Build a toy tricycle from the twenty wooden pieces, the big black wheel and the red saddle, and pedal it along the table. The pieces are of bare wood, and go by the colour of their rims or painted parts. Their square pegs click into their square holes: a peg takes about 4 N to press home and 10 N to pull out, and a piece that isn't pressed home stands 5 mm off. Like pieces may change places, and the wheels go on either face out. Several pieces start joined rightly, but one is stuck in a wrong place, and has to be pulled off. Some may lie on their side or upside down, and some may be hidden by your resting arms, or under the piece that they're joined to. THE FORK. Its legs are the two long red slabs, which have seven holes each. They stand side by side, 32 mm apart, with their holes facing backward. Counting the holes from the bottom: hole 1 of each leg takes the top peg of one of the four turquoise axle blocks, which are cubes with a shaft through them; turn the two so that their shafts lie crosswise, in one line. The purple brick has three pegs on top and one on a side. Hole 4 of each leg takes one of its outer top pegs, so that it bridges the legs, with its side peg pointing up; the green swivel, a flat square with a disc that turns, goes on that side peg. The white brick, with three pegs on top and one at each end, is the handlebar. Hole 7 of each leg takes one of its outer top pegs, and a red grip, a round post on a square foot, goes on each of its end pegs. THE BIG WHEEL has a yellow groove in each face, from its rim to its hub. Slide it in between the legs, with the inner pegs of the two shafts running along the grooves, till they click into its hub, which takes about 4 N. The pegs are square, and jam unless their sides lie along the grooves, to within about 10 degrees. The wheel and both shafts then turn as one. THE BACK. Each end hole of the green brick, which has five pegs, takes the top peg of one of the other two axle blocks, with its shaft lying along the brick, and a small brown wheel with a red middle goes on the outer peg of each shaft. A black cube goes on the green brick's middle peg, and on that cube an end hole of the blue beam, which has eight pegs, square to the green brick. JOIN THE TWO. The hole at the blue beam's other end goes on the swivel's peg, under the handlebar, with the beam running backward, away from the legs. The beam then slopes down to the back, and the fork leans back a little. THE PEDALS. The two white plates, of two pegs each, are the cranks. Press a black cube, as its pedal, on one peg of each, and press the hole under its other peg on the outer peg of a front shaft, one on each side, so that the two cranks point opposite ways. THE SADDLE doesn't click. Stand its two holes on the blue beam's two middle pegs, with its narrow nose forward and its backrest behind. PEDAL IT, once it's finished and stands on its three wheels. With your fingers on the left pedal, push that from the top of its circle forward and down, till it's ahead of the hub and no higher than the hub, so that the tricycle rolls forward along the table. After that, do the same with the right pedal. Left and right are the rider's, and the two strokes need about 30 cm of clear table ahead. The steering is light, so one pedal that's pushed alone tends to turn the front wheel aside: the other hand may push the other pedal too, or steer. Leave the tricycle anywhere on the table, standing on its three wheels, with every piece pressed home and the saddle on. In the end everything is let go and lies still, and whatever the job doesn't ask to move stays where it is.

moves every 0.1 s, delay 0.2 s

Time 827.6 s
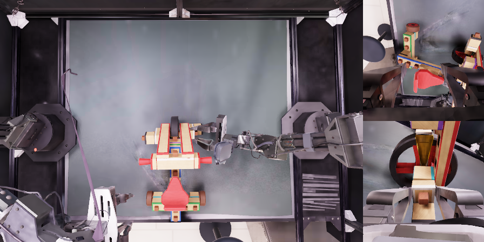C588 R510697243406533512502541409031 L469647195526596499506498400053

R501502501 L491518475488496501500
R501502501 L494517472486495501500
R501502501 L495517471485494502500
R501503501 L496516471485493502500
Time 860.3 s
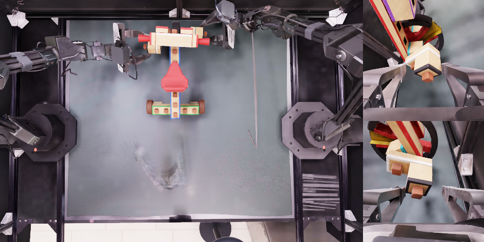C588 R519703332414552498500497400053 L476694319587543525501448585054

R500496502 L498502501
R500497502 L499502501
R500497502
R500496502
R500496502 L499502501
R500497502
R500497502
R499497501
R500497501
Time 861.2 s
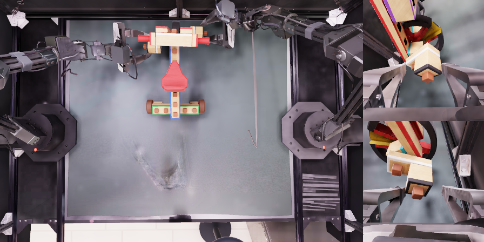C588 R519703333414551499500497400053 L476694319587543525501448585054

R500497500
R499497500 L500501498
R500498500
R500497500
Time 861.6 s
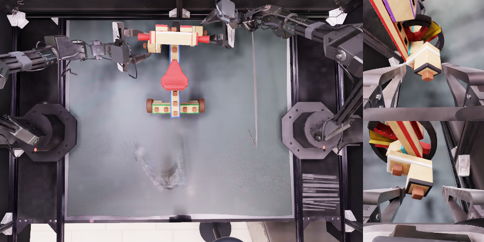C588 R519703333414551499500498400053 L476694319587543526500448585054

R500497500
R500497500 L500501498
R500497500
R499498498 L500501497
R499497497 L500501496
R502496496 L498500495
R504496494 L495499493
R513493494 L487494492
R521490495 L480488491
R529486495 L471484491
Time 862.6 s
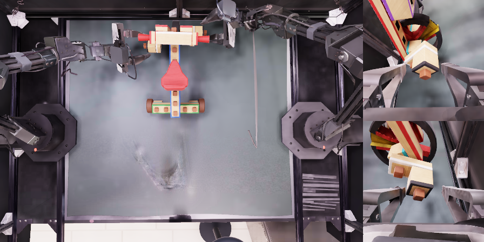C588 R519701333414551500499499400053 L475694318586543526500449586054

R532484496 L468483491
R530479495 L469479491
R527476493 L472475491
R521466493 L478466493
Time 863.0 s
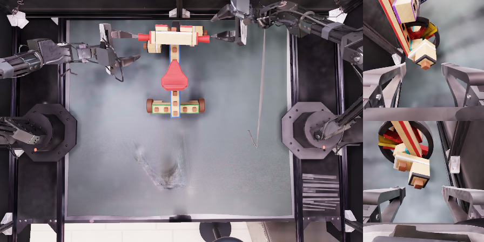C588 R528695333414551501499500400053 L466689315587543526500448586054

R516460493 L483460494
R512458493 L486458497
R511458494 L488456500
R508467497 L492465502
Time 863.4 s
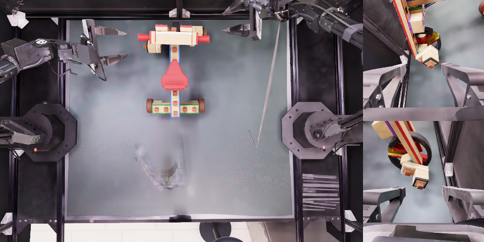C588 R536682333414551500499499400053 L459676313587543525500450587054

R505477498 L494475502
R502490499 L497487503
R501497499 L499494503
L500497504
